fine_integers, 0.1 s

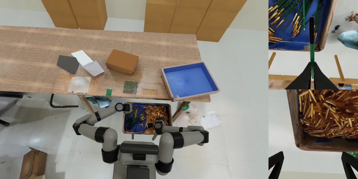R 266 -218 -72, 3 -31 -95, 100 8 1, 89. L 378 74 10, 28 4 -96, -9 100 2, 4. Camera -97 32 1214, 49 1 -87, 5 -100 2
26583,-21827,-7235,19648,21161,-3095,8937,37809,7418,1031,-1220,28570,408,380

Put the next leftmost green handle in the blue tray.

26573,-21849,-7248,19654,21152,-3103,8997,37659,6202,-513,-1142,28302,260,0
